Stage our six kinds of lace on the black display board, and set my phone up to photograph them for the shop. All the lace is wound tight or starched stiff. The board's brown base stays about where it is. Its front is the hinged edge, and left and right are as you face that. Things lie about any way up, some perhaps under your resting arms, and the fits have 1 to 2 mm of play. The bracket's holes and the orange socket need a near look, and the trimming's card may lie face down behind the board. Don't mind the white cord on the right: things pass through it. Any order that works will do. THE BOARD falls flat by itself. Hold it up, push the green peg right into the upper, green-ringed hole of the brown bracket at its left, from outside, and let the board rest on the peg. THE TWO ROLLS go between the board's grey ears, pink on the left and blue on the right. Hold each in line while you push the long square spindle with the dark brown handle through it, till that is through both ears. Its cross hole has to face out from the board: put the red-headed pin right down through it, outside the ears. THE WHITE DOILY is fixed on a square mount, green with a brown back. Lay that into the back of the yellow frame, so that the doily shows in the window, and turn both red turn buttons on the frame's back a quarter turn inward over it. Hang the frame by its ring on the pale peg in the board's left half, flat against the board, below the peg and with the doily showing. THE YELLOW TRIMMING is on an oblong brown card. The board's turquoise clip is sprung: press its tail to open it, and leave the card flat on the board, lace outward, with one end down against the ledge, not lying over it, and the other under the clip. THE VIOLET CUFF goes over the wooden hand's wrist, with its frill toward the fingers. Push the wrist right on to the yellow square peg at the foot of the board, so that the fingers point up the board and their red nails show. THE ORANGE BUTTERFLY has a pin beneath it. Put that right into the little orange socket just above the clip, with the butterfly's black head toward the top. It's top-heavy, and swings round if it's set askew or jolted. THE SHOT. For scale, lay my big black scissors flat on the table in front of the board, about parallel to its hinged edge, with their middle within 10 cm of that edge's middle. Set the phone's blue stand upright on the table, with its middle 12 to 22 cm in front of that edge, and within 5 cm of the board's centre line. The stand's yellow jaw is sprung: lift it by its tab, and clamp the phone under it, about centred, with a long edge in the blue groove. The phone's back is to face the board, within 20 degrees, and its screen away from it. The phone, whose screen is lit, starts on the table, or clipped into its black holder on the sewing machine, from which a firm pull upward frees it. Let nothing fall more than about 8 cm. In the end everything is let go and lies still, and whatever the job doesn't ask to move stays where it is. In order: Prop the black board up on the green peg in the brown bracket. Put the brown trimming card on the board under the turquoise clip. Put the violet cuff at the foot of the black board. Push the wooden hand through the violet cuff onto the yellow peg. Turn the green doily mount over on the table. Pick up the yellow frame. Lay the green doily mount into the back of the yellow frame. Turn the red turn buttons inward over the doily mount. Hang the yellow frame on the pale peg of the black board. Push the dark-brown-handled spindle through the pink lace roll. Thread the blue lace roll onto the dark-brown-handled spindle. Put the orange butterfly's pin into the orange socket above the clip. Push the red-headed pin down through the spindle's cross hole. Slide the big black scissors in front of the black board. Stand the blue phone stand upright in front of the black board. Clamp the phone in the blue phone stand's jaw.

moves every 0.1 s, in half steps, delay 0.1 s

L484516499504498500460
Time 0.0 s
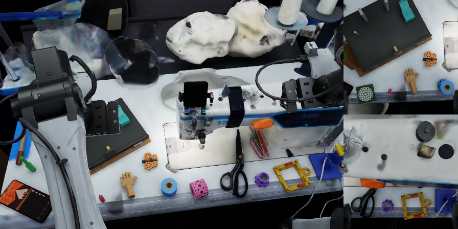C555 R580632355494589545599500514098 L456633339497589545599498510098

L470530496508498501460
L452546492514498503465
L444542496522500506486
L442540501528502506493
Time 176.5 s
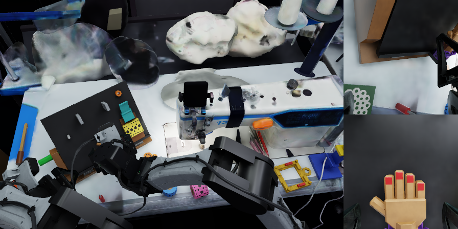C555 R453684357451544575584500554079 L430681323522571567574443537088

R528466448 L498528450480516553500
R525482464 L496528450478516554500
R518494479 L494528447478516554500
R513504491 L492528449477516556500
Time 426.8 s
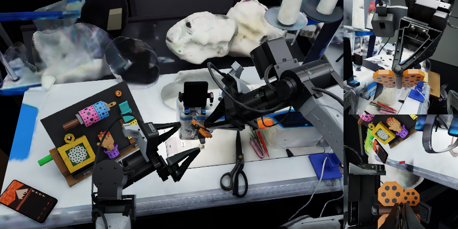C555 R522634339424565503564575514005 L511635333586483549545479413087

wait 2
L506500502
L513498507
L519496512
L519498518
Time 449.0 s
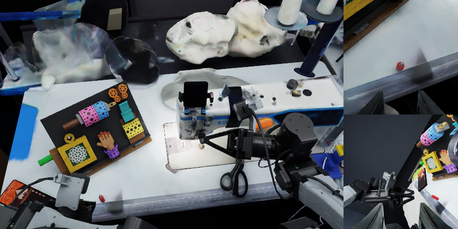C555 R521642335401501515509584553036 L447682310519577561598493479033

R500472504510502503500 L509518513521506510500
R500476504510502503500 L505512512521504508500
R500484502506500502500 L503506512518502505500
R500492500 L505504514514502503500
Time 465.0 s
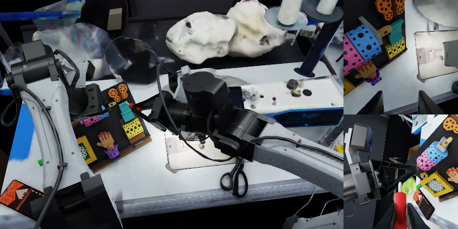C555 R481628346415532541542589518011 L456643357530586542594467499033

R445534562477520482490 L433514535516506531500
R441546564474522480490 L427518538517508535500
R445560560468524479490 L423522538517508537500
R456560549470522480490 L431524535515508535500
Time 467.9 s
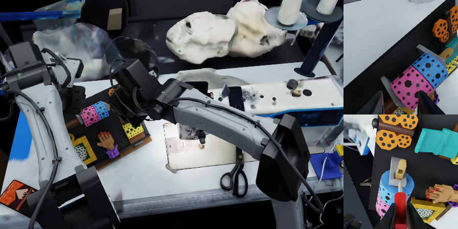C555 R462654367440568542556574462011 L438647366506584554599501487033

R502496502
R502496502
hold
hold
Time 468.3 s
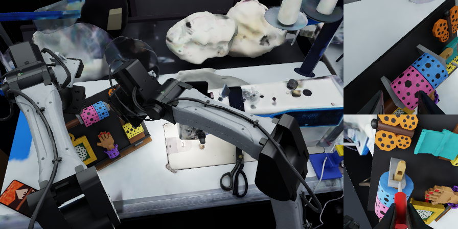C555 R462655367440568543557574463011 L438647366506584554599501487033

R502500504
R502502506498500500490
R499504508
R499508510496498498490
R500516506494496496490
R498520504492496495490
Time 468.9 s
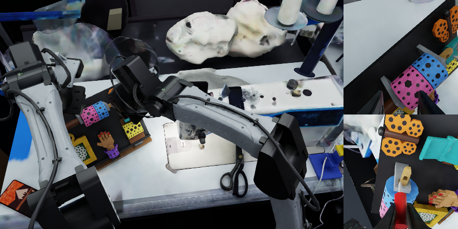C555 R462653369440567544556574463011 L438647366506584554599501487033

R498518496492494497490
R497516492494494498490
R497512490494494498490
R497512490494496498490
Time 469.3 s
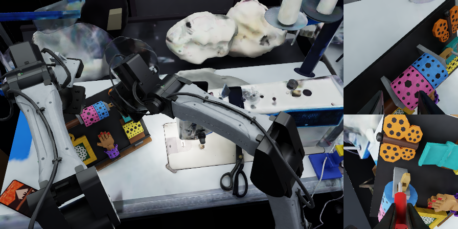C555 R462654371441568543557573462011 L438647366506584554599501487033

R497512490494496500490
R497512490494496500490
R499512490
R499512492
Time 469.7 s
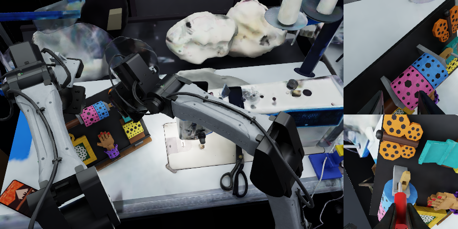C555 R462654370440568542557573462011 L438647366506584554599501487033

R500510496
R500510498
R502508498
R502504498
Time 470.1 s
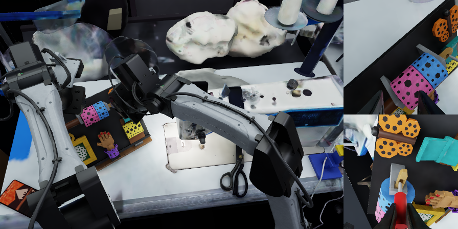C555 R462655369440569540558572462011 L438647366506584554599501487033

hold
hold
R500504500
R500502502
R498502504
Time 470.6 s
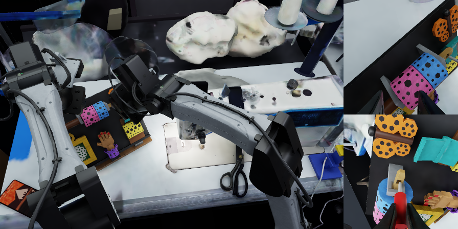C555 R462656369440569540558572462011 L438647366506584554599501487033

R498504506
R496506506
R493506507
R491506509
R491510511
R489512515
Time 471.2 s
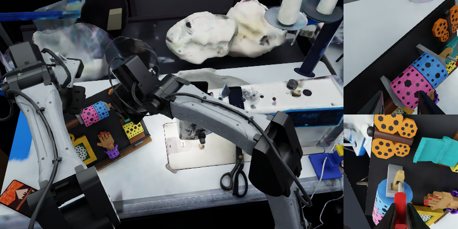C555 R462657370440569540558572462011 L438647366506584554599501487033

R491514515500502498490
R491512513
R491512511
R495508508
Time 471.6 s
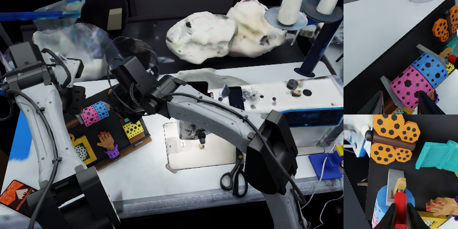C555 R460659372440569541558572462011 L438647366506584554599501487033

R498506506
R500502504
R500502504
R500502504
hold
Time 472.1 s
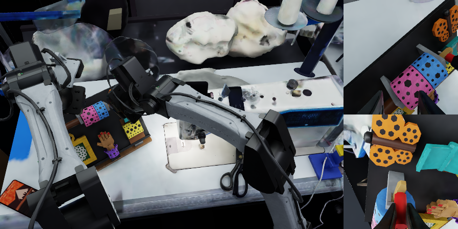C555 R460659372440569541558572462011 L438647366506584554599501487033

hold
hold
hold
R500500502500502498532
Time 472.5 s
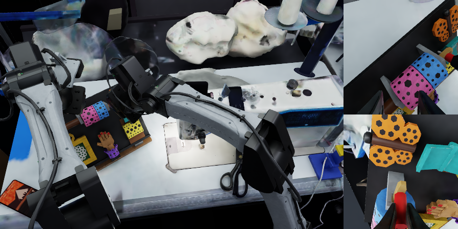C555 R460659372441570540558572461011 L438647366506584554599501487033

R500500502500502500532
R500500502500502500524
R500492502
R500488502
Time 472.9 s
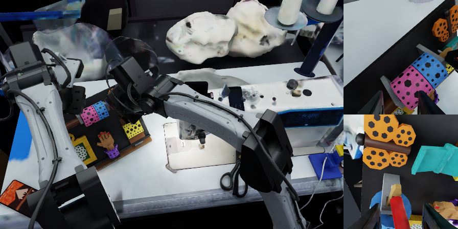C555 R460661372442571540559570460041 L438647366506584554599501487033

R500488502
R500490502
R498490500
R498490500
R498490500
R500490502
R500490502
R500490500
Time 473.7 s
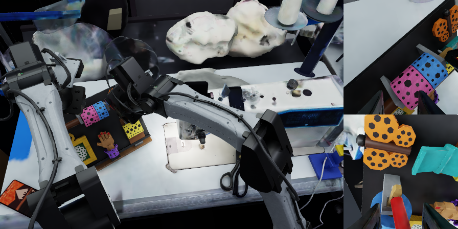C555 R460661372442571540559571460041 L438647366506584554599501487033

R500492500
R500492498
R500492500
R500494498
R500494498
R500494498
R502494500
R502494500
R502494500
R500494498
hold
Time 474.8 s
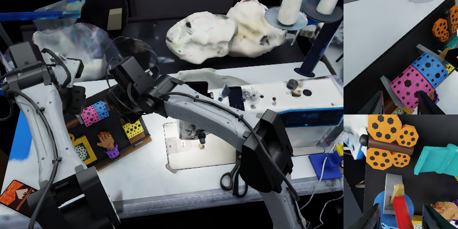C555 R460660373442570541558571460041 L438647366506584554599501487033

hold
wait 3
R504496496
R511490493
R519482487
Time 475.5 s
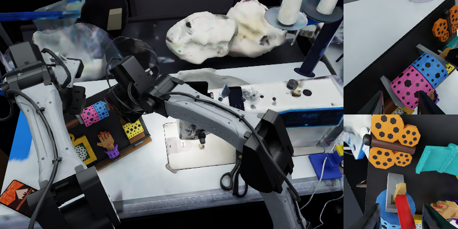C555 R460659373441570541558572461041 L438647366506584554599501487033

R526478482
R541484463507494491500
R554492448513490483500
R544504457511492483500
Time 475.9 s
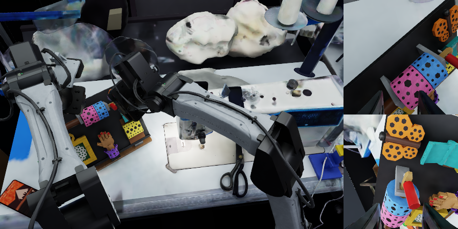C555 R464653370440568542557573463041 L438647366506584554599501487033

R538506455522486480518
R534518447530482474518
R545536433535478465511
R543528435541478463500
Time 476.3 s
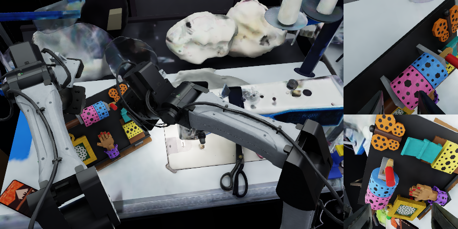C555 R472653361444569546566570473059 L438647366506584554599501487033

R538518445543478465500
R538520449545480463500
R540524451543480461500
R542530451542480457500
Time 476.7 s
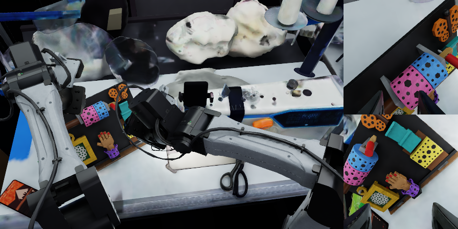C555 R479655350449568552578562495060 L438647366506584554599501487033

R548528452540482455500
R552528452538484453500
R560528451536484451500
R568532451532486446500
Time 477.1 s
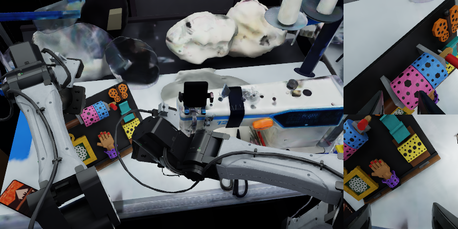C555 R485657340455567560588546514060 L438647366506584554599501487033

R578534450529488442500
R586536451525490440500
R571534468518496449500
R578532472516498449500 L512504495502498498521
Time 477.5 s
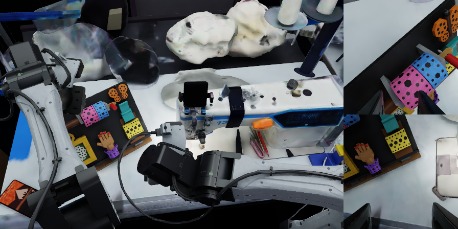C555 R494657331464566565593525526060 L438647366506584554599501487033

R586532473514500447500 L527508490506498498521
R585532469510498449500 L529506490508496501512
R595526471506502450500 L543500493514496501500
R604524476504506452500 L552500496520494502500
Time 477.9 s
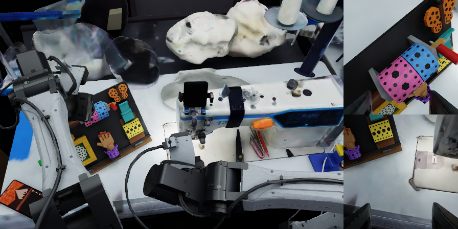C555 R503659326474568568595507530060 L443650363507584554599499488054

R614522475502508450500 L561510491520492502500
R592520481501506460500 L538502499518492503500
R595518488497510462500 L534498503520490502500
R603514492495512463500 L538502505522488500500
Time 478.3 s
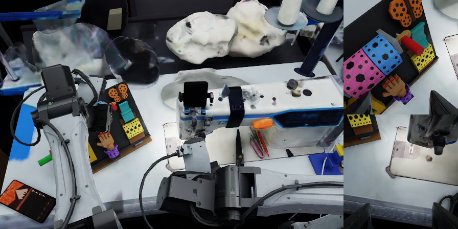C555 R514658322485572568596494528060 L454653359509581559599498487054

R615510491493514463500 L555516492522488498500
R595510491493512467500 L542504499520490498500
R597512494488516471500 L538498505520488498500
R602516498484518473500 L540500507522486496500
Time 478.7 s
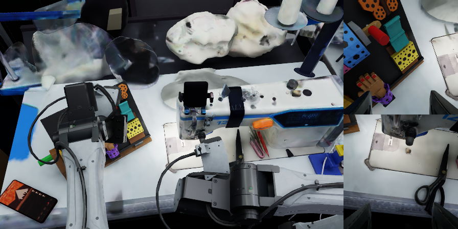C555 R526657321494574567596487524060 L464656355510576564599496489054

R613512497482522476500 L556514498521488494500
R593512493484516479500 L540506499516488495500
R591516491481518480500 L538500505519486493500
R595520495479522480500 L544504505519486491500
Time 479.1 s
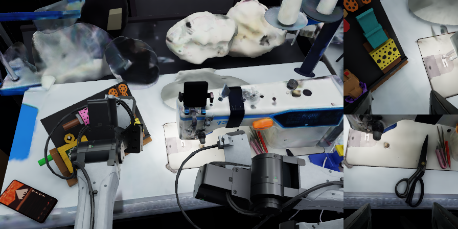C555 R538655322501577564598486515060 L474660351512572568599493489054

R608518499475526484500 L560516497517488489500
R583516493479516484500 L538506503515488491500
R573518490479514486500 L535502509515484491500
R569524491477514486500 L540506507515484489500
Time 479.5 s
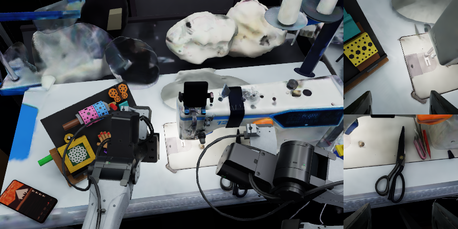C555 R551654324509581558599489500060 L484664348516569571599488489054

R583524497475522490500 L560518499515486489500
R559520493479512490500 L538510503513486491500
R549520490479508492500 L535506509513484491500
R545524492477506492500 L539506511513482489500
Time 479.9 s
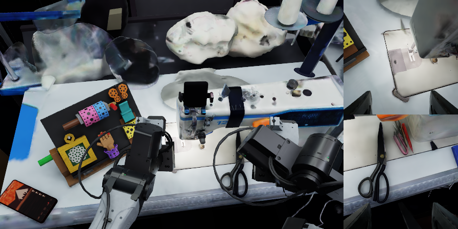C555 R562654325514584553599491487060 L494669345519567571598483489054

R558522499476516496500 L560518503511486489500
R537522495478508496500 L540512505511486493500
R528522496480504498500 L537512511508484495500
R526522498480504502500 L543514511508482495500
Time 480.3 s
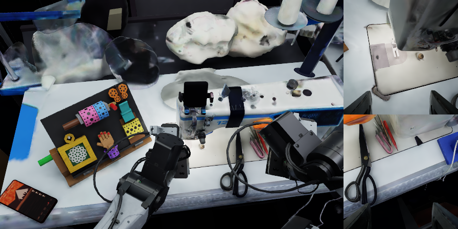C555 R571654325519586547597492476060 L504673342522566572597480488054

R540522503480514504500 L562524507506486494500
R524520500482506503500 L542518507506486496500
R520520502482504505500 L539514513508484497500
R524520506483506509500 L547512514510484499500
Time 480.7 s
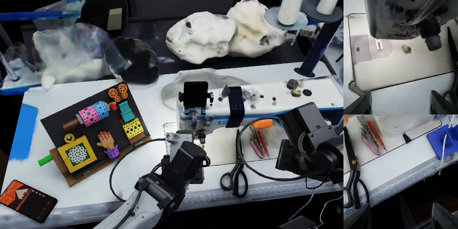C555 R578654326521588542594494467060 L513678340522567571597478490054

R537518509483516511500 L565522509508488501500
R537518513483516513500 L573520510508490505500
R531518516483516515500 L575508516512488505500
R531516518485516517500 L580498522514488505500
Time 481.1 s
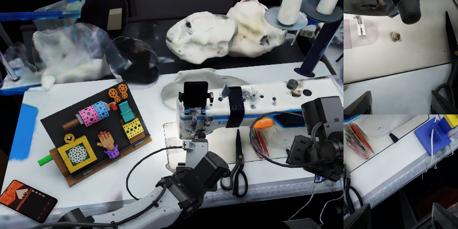C555 R586656327523591535588496454060 L523686337520570569598483490054

R517510515489508513500 L554488524514486501500
R517508517491508513500 L552496524514488505500
R521508518491512515500 L559502521515490511500
R532510521489520517500 L577512518515494517500
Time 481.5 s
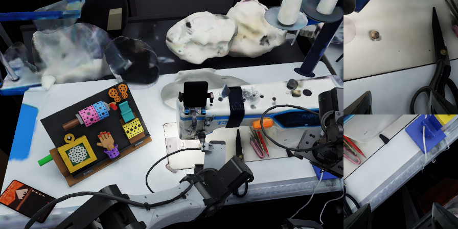C555 R591657329521594528583498444060 L534688338517570570599486490054

R540510523488526519500 L583518517515496519500
R542512525488528521500 L574520522517496519500
R530512520490522519500 L550516522517494517500
R532514523492526521500 L534520527515494517500
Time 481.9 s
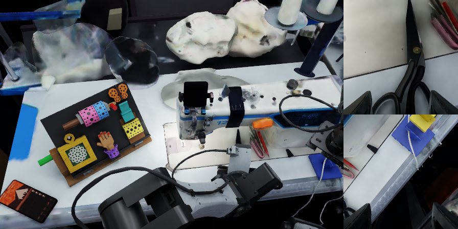C555 R600658331520596521572501430060 L548693338514569571599494486054

R538514523490532523500 L527522534515494515500
R550516528490542525500 L521512536513494509500
R554518528488546525500 L516506531512496505500
R550520526488548525500 L510496529512496503500
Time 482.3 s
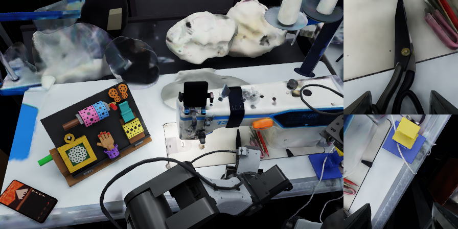C555 R609659335516597515558504418060 L553697340510569572599500486054

R548520526488548527500 L514494529512496501500
R546524522488550527500 L512496531512496501500
R541526517488546527500 L508498531510496503500
R525524512488536523500 L504498530510494503500
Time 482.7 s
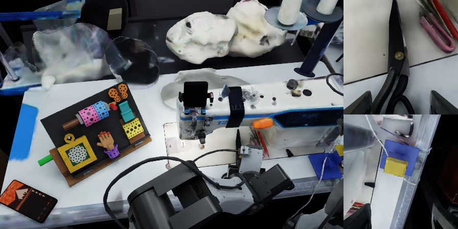C555 R620660340512599510535505407060 L555697342512567573599498485054

R515524511488530521500 L504498526508494503500
R507526509488526521500 L502498522508496503500
R506528506488522521500 L500498520508496505500
R504530504488520519500 L500500520508496505500
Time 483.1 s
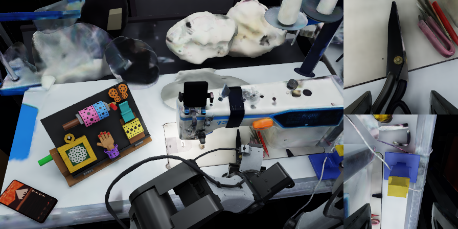C555 R625661343509599508521506402060 L555697343512567573599498486054

R500526500489516517500 L498500520508496505500
R494524500489512515500 L499500518508494503500
R490524499491508515500 L497496512506496502500
R488528499491504515500 L499494508
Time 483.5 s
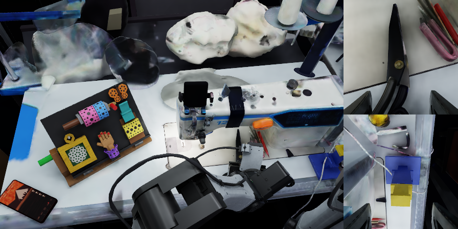C555 R627662345507600506514505401060 L555697344510566575599500487054

R486530501489502515500 L500496504
R486532501489502515500
R486534501489502513500
R488530499491502513500
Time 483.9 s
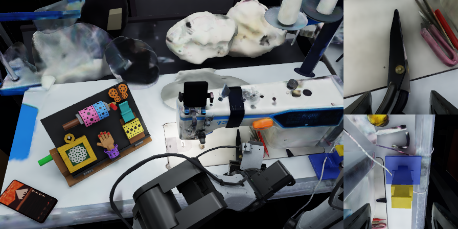C555 R627663345506600505513505401060 L555696345509564576599500487054

R488528499491502513500
R486528497491502513500
R486528497489502513500
R484528495489500513500
R484528495489500515500
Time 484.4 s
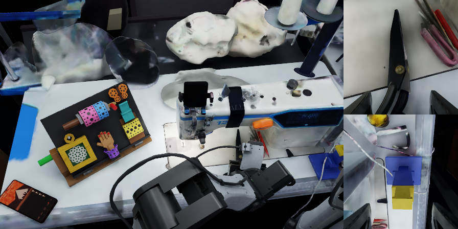C555 R627664345506600505512505401060 L555696345509564576599500488054

R486524497491500513500
R486516495493500509500
R491506493496500506500
R493502493
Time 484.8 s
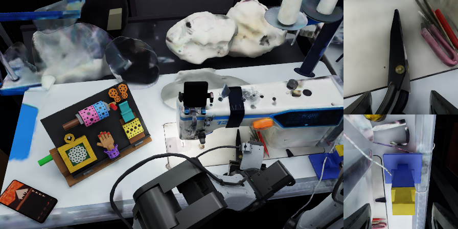C555 R627667345502600502511502401060 L555697345509564576599500488054

R494502496
R496500498
hold
hold
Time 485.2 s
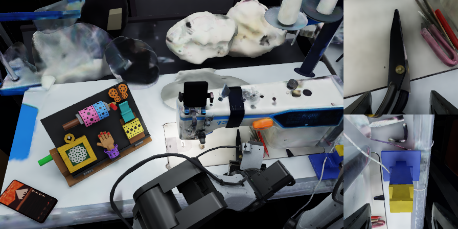C555 R626667345500600501511501401060 L555697345509564576599500488054

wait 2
L500508506
L501514512
L503518518
L507518519
L510512521502502498500
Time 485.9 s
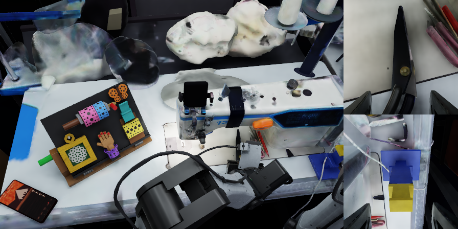C555 R626667345500600501511501401060 L554700347507565575599502489054

L513508519
L515502517
L515500515
L517498517502502494500
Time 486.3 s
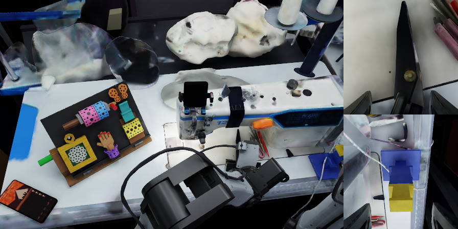C555 R626667345500600501511501401060 L554703349506565575599503489054

L515500517
L515500513
L513498509
L513498507
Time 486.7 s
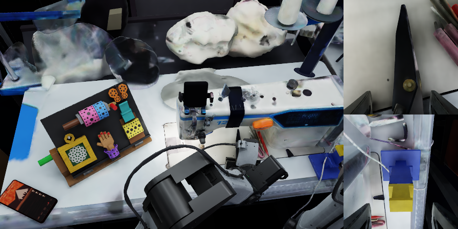C555 R626667345500600501511501401060 L554703351507565576599502489054

L511500507
L511500507
L510500505
L510500503
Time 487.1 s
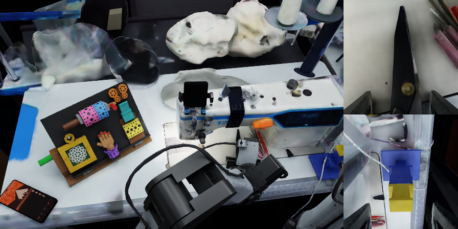C555 R626667345500600501511501401060 L555704352507564576599501489054

L510498501
L508498501
L508498501
L508498501
L508498501
L506498500
